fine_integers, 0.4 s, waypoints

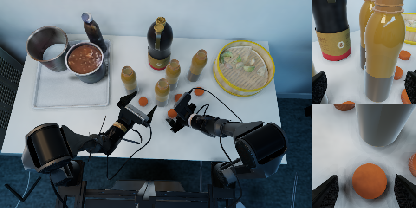R 235 -109 22, 39 49 -78, 78 -63 0, 67. L 257 15 131, 80 -56 -22, -58 -82 0, 91. Camera -8 -26 895, 32 -1 -95, 1 -100 1
23480,-10855,2243,-24509,-11662,-8655,6740,25714,1515,13121,20971,-6697,16727,9134

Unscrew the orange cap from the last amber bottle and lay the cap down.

23638,-10869,7160,-25635,-10652,-9349,6762,25710,1520,13127,20970,-6697,16727,9234
